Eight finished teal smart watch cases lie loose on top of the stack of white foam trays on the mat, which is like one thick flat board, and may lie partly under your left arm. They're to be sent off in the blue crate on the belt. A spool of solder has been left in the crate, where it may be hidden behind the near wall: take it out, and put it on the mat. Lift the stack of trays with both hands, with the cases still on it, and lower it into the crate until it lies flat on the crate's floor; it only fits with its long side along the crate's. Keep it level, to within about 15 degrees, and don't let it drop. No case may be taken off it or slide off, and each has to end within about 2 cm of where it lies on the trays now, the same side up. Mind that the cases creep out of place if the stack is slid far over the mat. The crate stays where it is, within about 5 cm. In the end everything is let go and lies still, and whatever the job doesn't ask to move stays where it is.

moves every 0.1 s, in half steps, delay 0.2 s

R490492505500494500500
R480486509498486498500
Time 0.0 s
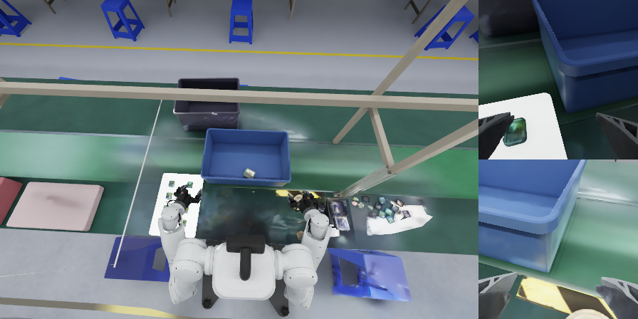C566 R584784324483558580598501520079e570770204 L434782333526558577595501468079e435769209

R467474518498476496500
R457468523498470496500
R453462527498466496500
R451460527496466496500
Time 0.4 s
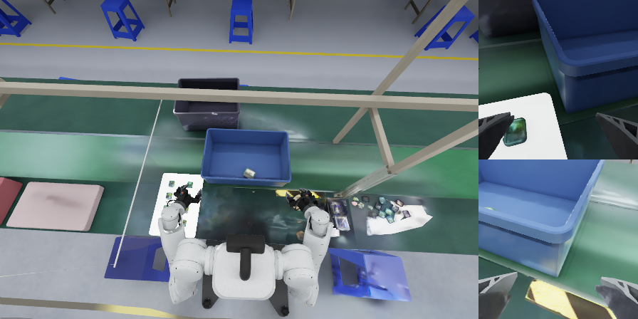C566 R578780326472560575594501534079e578769208 L434782333526558577595501468079e435769209

R450458529496464494500
R450458529498464494500
R448458529496464494500
R446458531496464494500
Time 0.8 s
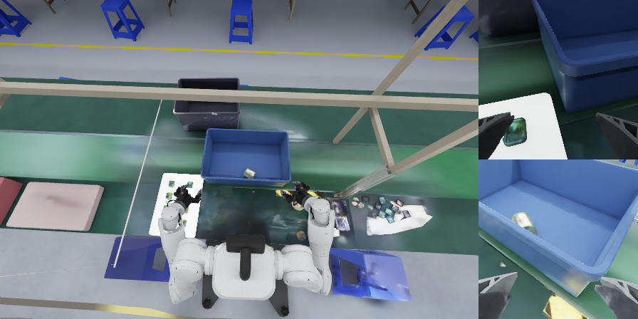C566 R567772331456563564582500557079e593765220 L434782333526558577595501468079e435769209

R444462535494474492500
R442470535490484493500
R442474531489486491500
R448494531479500483500e609308590
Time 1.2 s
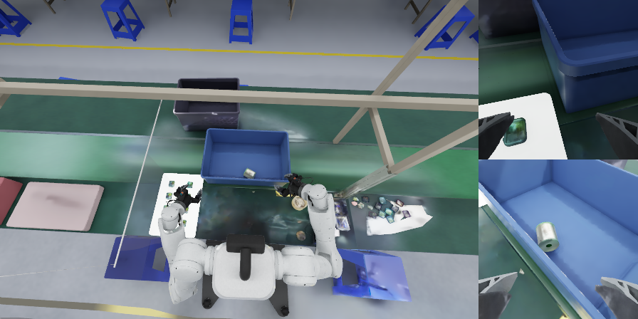C566 R555764337446566552570501571079e606754236 L434782333526558577595501468079e435769209

R446502535475510479500e575306612
R462506530477516479500e542334602
R472512534475526475500e514350609
R472514540472534474500e489370619
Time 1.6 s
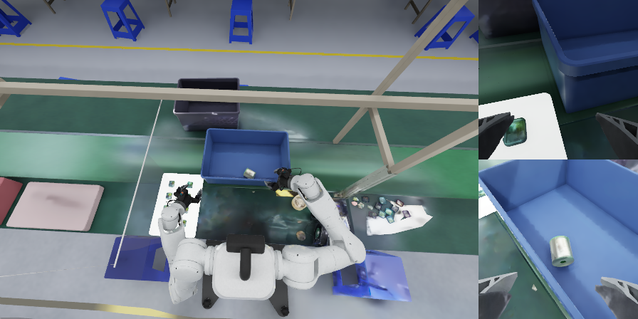C566 R541763341447573544568505573079e618733251 L434782333526558577595501468079e435769209

R466516542470538470500e464398630
R462516542470540468500e442416638
R456514539470536468500e426424637
R450512537472534470500e411428627
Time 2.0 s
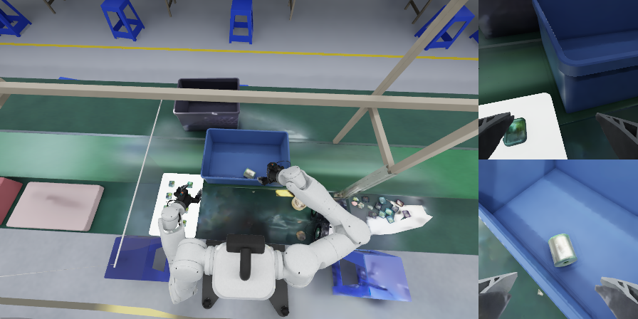C566 R534765347461583540580509559079e614718269 L434782333526558577595501468079e435769209

R450508533476528473500e410436607
R458502529485518481500
R471502524491514488500
R483502513496508494500
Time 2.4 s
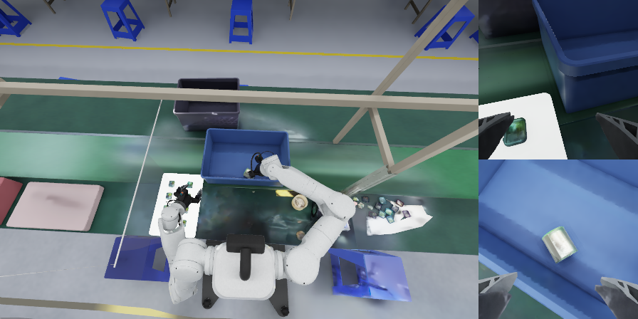C566 R525768352483594530591504540079e601708288 L434782333526558577595501468079e435769209

R486502509496506494500
R487502511494508494500e469472520
R485502511494508496500e467468520
R491500511496506496500
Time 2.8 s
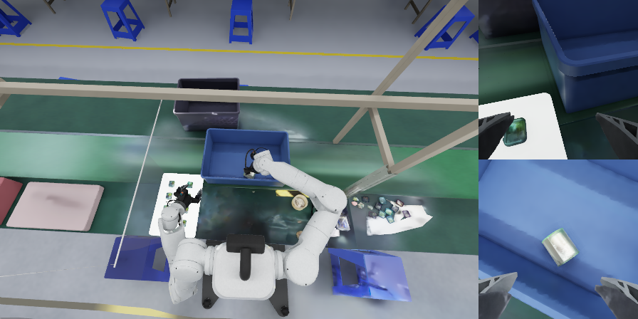C566 R521769354488596526594502535079e594704293 L434782333526558577595501468079e435769209

R492500508496504496500
R492502506496504496500
R492502506498506496500
R492502506498506496500
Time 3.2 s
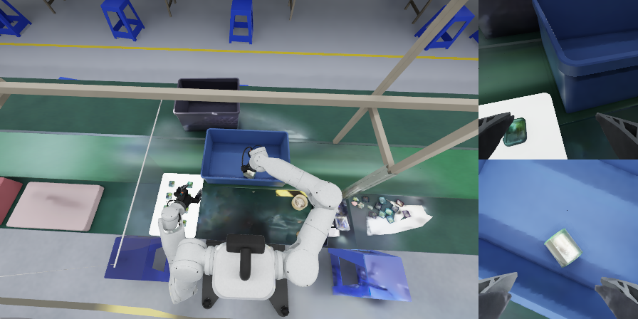C566 R519769356491597523595501531079e589701296 L434782333526558577595501468079e435769209

R492500504e480480507
R498500504e488482503
R502498504
hold
